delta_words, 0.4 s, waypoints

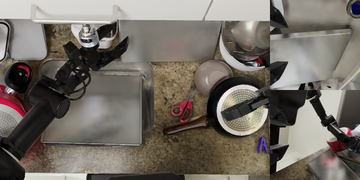R 278 1013 144, -90 18 -40, 9 97 23, 44. L -50 1094 446, 72 6 70, 69 -22 -69, 74. Camera 1266, 0 98 22, 100 0 0

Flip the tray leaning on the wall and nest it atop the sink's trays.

R right 0 tipaway 0 open 1 L right 36 up 1 away 37 tipaway 0 close 4
